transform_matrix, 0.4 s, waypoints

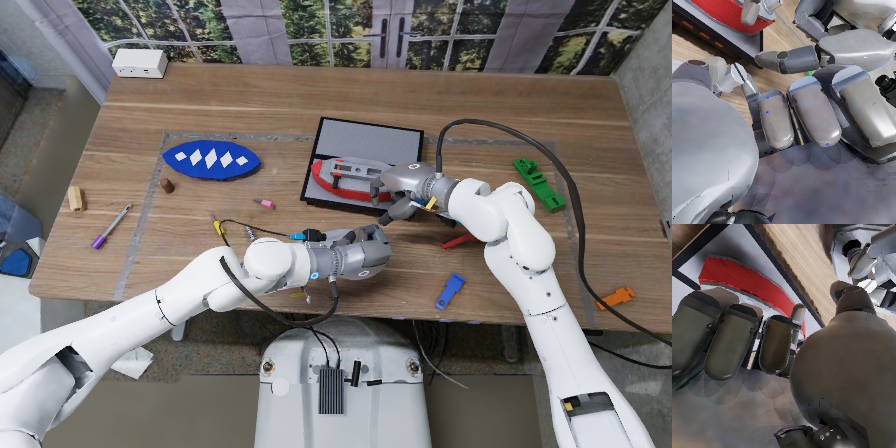R 496 -92 114, -14 22 -96, -99 -11 12, 32, tips -68 -143 227, -67 -186 228, -31 -144 132, -12 -150 120, 3 -158 114. L 458 -66 97, 91 -19 -37, -19 -98 3, 16, tips -63 152 219, -63 177 220, -29 146 128, -12 151 120, 5 160 111. Camera 121 -9 855, 42 1 -91, 0 -100 -2
right matrix: 0.075 -0.987 -0.142 0.496 -0.969 -0.106 0.222 -0.092 -0.234 0.121 -0.965 0.114; gripper: 0.032; thumb: -0.068 -0.143 0.227; index: -0.067 -0.186 0.228; middle: -0.031 -0.144 0.132; ring: -0.012 -0.150 0.120; little: 0.003 -0.158 0.114
left matrix: 0.372 -0.188 0.909 0.458 -0.043 -0.982 -0.186 -0.066 0.927 0.030 -0.374 0.097; gripper: 0.016; thumb: -0.063 0.152 0.219; index: -0.063 0.177 0.220; middle: -0.029 0.146 0.128; ring: -0.012 0.151 0.120; little: 0.005 0.160 0.111

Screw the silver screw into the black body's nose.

right matrix: 0.074 -0.987 -0.142 0.496 -0.970 -0.105 0.221 -0.092 -0.233 0.121 -0.965 0.114; gripper: 0.030
left matrix: 0.372 -0.189 0.909 0.458 -0.042 -0.982 -0.187 -0.068 0.927 0.031 -0.373 0.091; gripper: 0.000; ring: -0.012 0.151 0.121
